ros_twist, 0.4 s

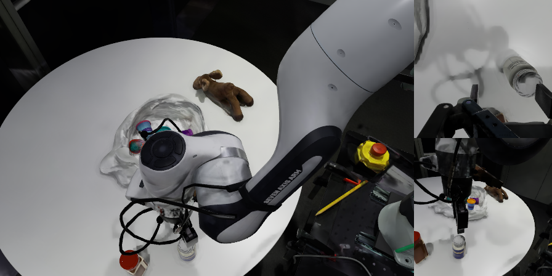R 482 293 119, -1 0 -100, -87 50 1, 71. Camera 304 468 866, 28 -47 -84, -86 -51 0

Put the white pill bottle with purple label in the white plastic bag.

twist: {linear: {x: -0.028, y: 0.028, z: -0.008}, angular: {x: 0.00, y: 0.00, z: 0.00}}
gripper: {position: 0.071}
